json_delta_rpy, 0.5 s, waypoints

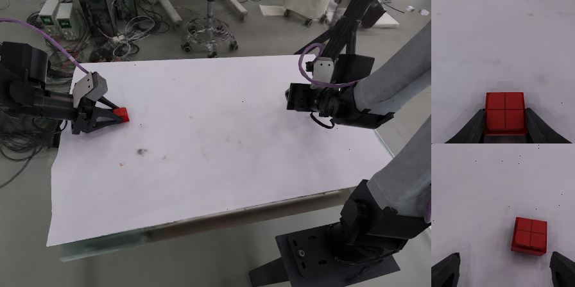R 383 -406 36, 80 -12 -59, -15 -99 -1, 71. L 383 89 19, 13 -85 -51, -99 -17 2, 30. Camera -23 -23 460, 53 -21 -82, -21 -97 11

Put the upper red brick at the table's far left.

{"right": {"position": {"x": 22.2, "y": -28.0, "z": -17.5}, "rotation": {"roll": -0.6, "pitch": -0.4, "yaw": -11.3}, "grip": 0.80}, "left": {"position": {"x": 0.6, "y": 0.2, "z": -3.8}, "rotation": {"roll": 0.4, "pitch": 0.6, "yaw": 0.2}, "grip": 0.00}}
